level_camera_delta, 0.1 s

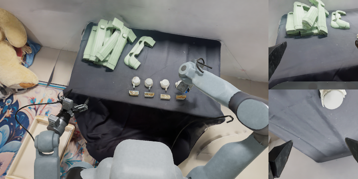R 336 1034 557, 29 87 40, -79 -2 61, 85. L -260 1006 453, 35 24 91, 93 1 -36, 101. Camera 1168, 1 91 42, 100 -2 0

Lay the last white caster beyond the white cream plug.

done
